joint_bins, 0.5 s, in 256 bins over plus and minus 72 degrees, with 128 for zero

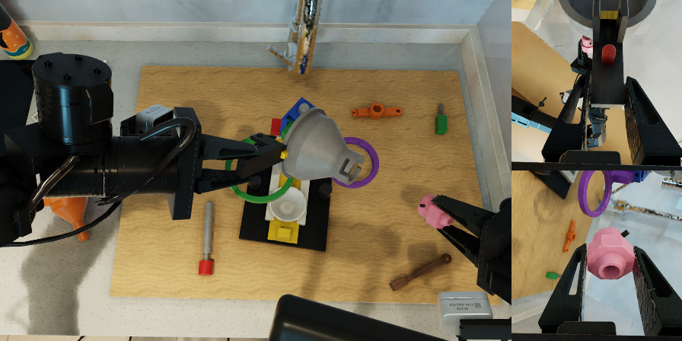R joints 30 77 -60 -3 14 -112, 369 -117 253, 52 67 -53, 34 40 85, 33. L joints -26 74 -63 -1 -34 -96, 345 112 306, 39 -86 -33, 63 -1 77, 23. Camera 194 62 706, 34 10 -93, 27 -96 0

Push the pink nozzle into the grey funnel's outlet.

138 138 124 108 143 107 51 128 128 128 128 128 128 22
